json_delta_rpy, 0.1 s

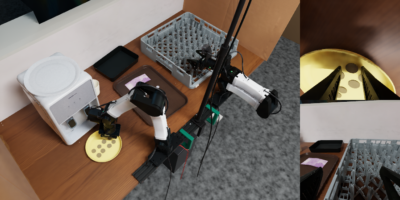R 242 -233 188, 99 11 -8, 11 -99 -2, 93. L 260 402 21, 12 6 -99, -75 -65 -13, 32. Camera -302 672 1134, 42 -42 -80, -70 -71 1

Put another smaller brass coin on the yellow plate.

{"left": {"position": {"x": 2.7, "y": 1.1, "z": 6.3}, "rotation": {"roll": 0.7, "pitch": -1.3, "yaw": 0.0}, "grip": 0.34}}
